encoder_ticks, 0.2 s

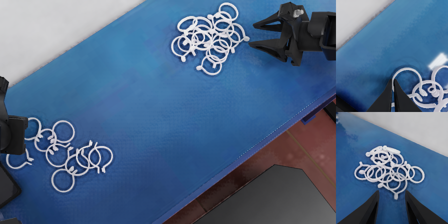R joints -2 25 6 -83 -18 37 19, 537 -218 53, 68 55 -49, 64 -77 3, 39. L joints 44 -26 -38 36 36 -43 -50, 659 281 14, 20 -30 -93, -66 -75 10, 3. Torso joints 40. Base. Camera 325 151 885, 21 -15 -97, -57 -82 0
2031,2337,2113,1107,1846,2472,2259,39,2550,1748,1614,2458,2459,1562,1483,3,40,0,0,2048

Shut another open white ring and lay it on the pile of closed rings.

2057,2325,2113,1051,1882,2435,2271,41,2551,1749,1614,2455,2459,1559,1482,0,40,0,0,2048
